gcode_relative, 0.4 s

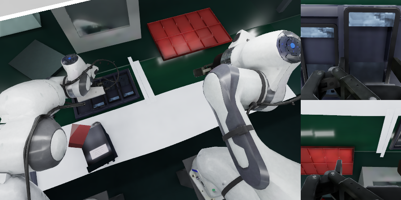R 350 -359 393, 47 0 -88, 0 100 0, 88. L 587 131 48, -1 -3 -100, -1 100 -3, 76. Camera 65 -22 957, 38 -14 -91, -34 -94 0

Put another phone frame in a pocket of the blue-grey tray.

T1 G91 G1 X0.0 Y0.0 Z0.0 A0.0 B0.0 C0.0 S88.3
T2 G91 G1 X0.0 Y0.2 Z0.0 A0.1 B-0.2 C0.0 S50.0
